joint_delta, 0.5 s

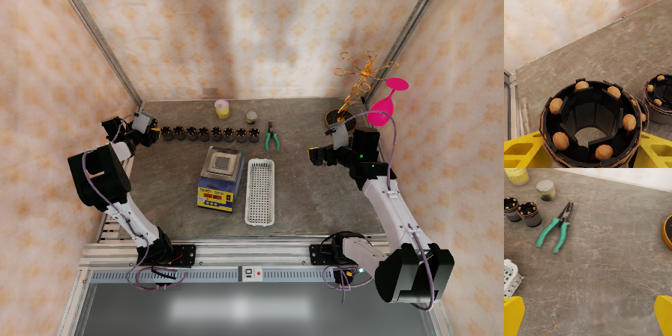R joints -1 62 47 -23 -18 -13, 331 -255 202, 75 30 -59, 37 -93 -1, 93. L joints 28 112 65 12 33 37, 497 431 106, 86 -21 -47, -36 -90 -25, 48. Camera -115 3 852, 49 0 -87, 0 -100 0

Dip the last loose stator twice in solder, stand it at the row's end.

R500500500500500500501 L536616546765554301458
